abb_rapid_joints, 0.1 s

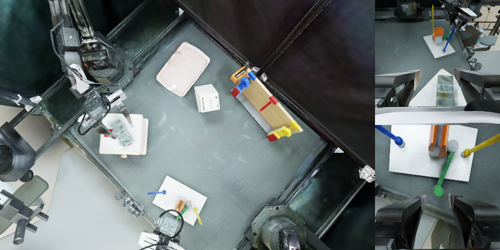R joints 45 22 1 -13 78 117, -261 -155 83, 30 2 -96, 39 -91 10, 34. L joints -38 -42 57 51 29 -66, -113 187 218, -15 -84 -53, -99 16 4, 54. Camera -29 -15 885, 11 10 -99, 69 -72 0
T_ROB_R: MoveAbsJ [45.5,21.6,0.9,-13.2,78.0,116.8], vmax, fine, tool0;
T_ROB_R: g_MoveTo 33.6;
T_ROB_L: MoveAbsJ [-37.7,-41.6,57.4,51.5,29.4,-66.1], vmax, fine, tool0;
T_ROB_L: g_MoveTo 53.8;

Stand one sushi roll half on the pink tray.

T_ROB_R: g_MoveTo 33.7;
T_ROB_L: MoveAbsJ [-44.8,-43.8,60.5,48.6,35.1,-65.6], vmax, fine, tool0;
T_ROB_L: g_MoveTo 54.5;
